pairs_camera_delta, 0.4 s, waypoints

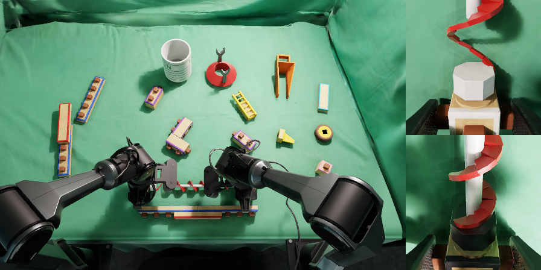R 127 142 845, 31 37 88, 0 -92 39, 53. L -167 141 838, -9 38 92, 1 92 -38, 53. Camera 851, 1 -38 -92

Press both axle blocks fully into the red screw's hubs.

R: position x=-5 y=+0 z=+1 rotation rx=+0.3 ry=-1.2 rz=+0.3 grip=-41 | L: position x=+4 y=-2 z=+1 rotation rx=+0.6 ry=+1.1 rz=-1.0 grip=-41
